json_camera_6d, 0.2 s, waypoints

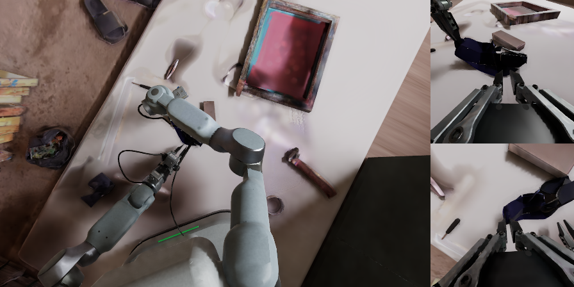R -186 -128 1266, -1 7 100, 52 85 -6, 9. L -138 16 1281, 50 -65 57, 81 59 -3, 15. Camera 1321, 0 -7 -100
{"right": {"position": [-0.186, -0.128, 1.266], "rotation": [0.855, -0.518, 0.044, 0.519, 0.853, -0.058], "gripper": 0.009}, "left": {"position": [-0.138, 0.016, 1.281], "rotation": [0.318, -0.478, -0.819, 0.805, 0.592, -0.033], "gripper": 0.015}}

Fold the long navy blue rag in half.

{"right": {"position": [-0.186, -0.128, 1.266], "rotation": [0.856, -0.515, 0.045, 0.517, 0.854, -0.057], "gripper": 0.000}, "left": {"position": [-0.132, 0.008, 1.300], "rotation": [0.320, -0.479, -0.817, 0.806, 0.591, -0.031], "gripper": 0.014}}
